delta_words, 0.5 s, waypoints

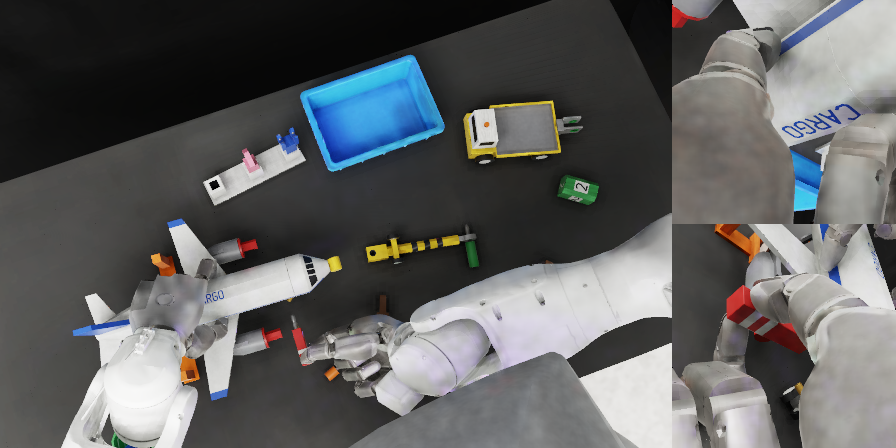R -44 912 -1, -95 14 -30, -13 -99 -5, 11, tips -37 -89 191, -35 -106 191, -19 -80 96, 0 -82 92, 20 -88 81. L -175 906 74, 13 99 4, -30 0 95, 53, tips -48 71 199, -48 136 200, -17 78 100, 1 80 93, 21 83 84. Camera 998, 0 98 20, 100 0 0

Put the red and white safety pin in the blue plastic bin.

R left 12 up 113 away 20 tipnear 10 cw 2 tipright 5 close 11i500499500 L right 0 close 44
